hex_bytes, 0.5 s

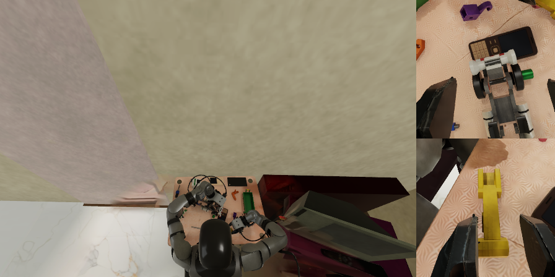R 156 1100 206, -72 61 -31, -40 -1 92, 31. L 82 1000 324, 43 87 -25, -59 7 -80, 69. Camera 1145, 2 77 64, 100 -2 0

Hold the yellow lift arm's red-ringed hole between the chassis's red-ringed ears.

8047FE8FF7F67EA805A1880080080080080080020C
